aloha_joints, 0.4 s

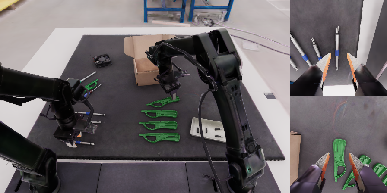R joints 31 132 102 -62 14 95, 406 -123 48, 9 -23 -97, -93 -37 0, 52. L joints -11 78 32 -43 0 86, 176 250 34, -1 0 -100, -99 14 1, 41. Camera -220 -7 623, 73 0 -69, 0 -100 -1
[-0.186, 1.357, 0.551, -0.757, -0.003, 1.502, 0.45, 0.548, 2.298, 1.775, -1.078, 0.250, 1.656, 0.57]

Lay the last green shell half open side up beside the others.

[-0.186, 1.357, 0.551, -0.757, -0.003, 1.502, 0.45, 0.437, 2.298, 1.722, -1.018, 0.037, 1.544, 0.58]
